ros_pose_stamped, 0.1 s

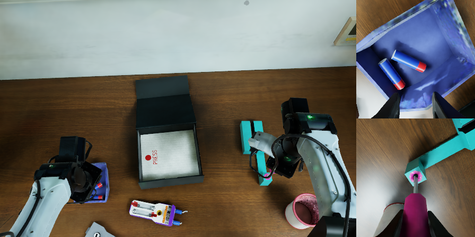R 319 -281 149, -1 0 -100, 83 -56 -1, 21. L 306 255 88, 20 1 -98, 86 -48 16, 28. Camera 60 -7 941, 47 0 -88, -3 -100 -1
right_pose: {position: {x: 0.3186, y: -0.2809, z: 0.1486}, orientation: {x: -0.883, y: -0.470, z: 0.005, w: 0.003}}
right_gripper: {position: 0.0208}
left_pose: {position: {x: 0.3056, y: 0.2554, z: 0.0884}, orientation: {x: 0.856, y: 0.507, z: 0.088, w: 0.044}}
left_gripper: {position: 0.0276}

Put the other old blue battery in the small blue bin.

right_pose: {position: {x: 0.3185, y: -0.2808, z: 0.1487}, orientation: {x: -0.883, y: -0.470, z: 0.005, w: 0.003}}
right_gripper: {position: 0.0072}
left_pose: {position: {x: 0.3132, y: 0.2542, z: 0.1038}, orientation: {x: 0.854, y: 0.506, z: 0.105, w: 0.055}}
left_gripper: {position: 0.0280}
